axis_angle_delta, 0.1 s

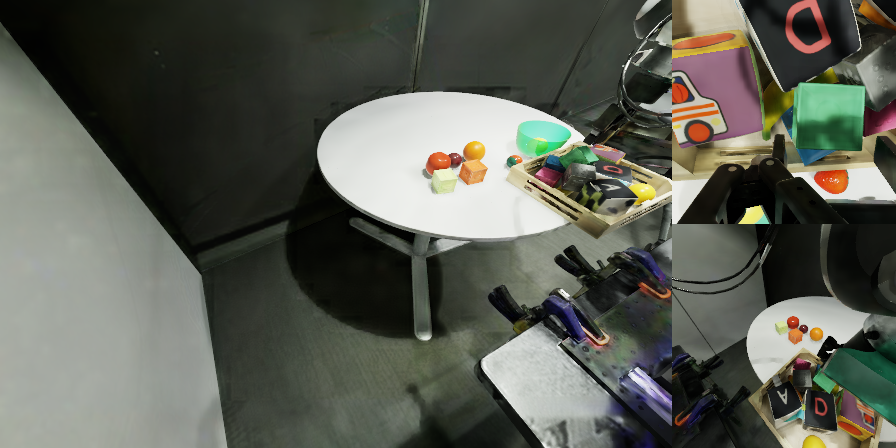R 465 -367 136, 12 24 -96, -6 97 24, 67. Camera 153 539 556, 65 -25 -72, -43 -90 -7

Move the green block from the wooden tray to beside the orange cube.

position: 0.5 1.0 -2.1; rotation: -0.31 -0.36 -0.88 2.3; gripper: 6.8
